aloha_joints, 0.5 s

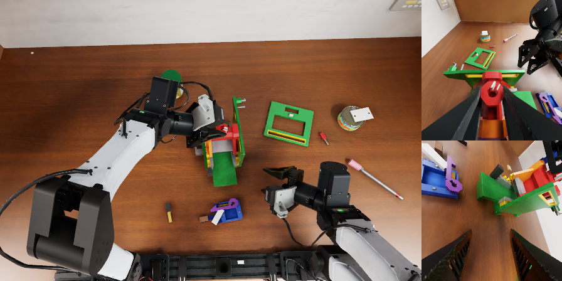R joints 0 65 9 7 -46 -87, 223 -127 58, 46 72 -53, 79 -5 62, 61. L joints -18 101 66 -23 53 52, 344 2 154, 7 -86 -50, -100 -8 0, 30. Camera 67 31 785, 36 0 -93, -2 -100 -1
[-0.308, 1.767, 1.153, -0.395, 0.921, 0.904, 0.31, -0.004, 1.142, 0.157, 0.119, -0.804, -1.513, 0.63]

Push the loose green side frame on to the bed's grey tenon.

[-0.309, 1.769, 1.153, -0.396, 0.915, 0.910, 0.53, -0.004, 1.142, 0.157, 0.119, -0.804, -1.513, 0.64]
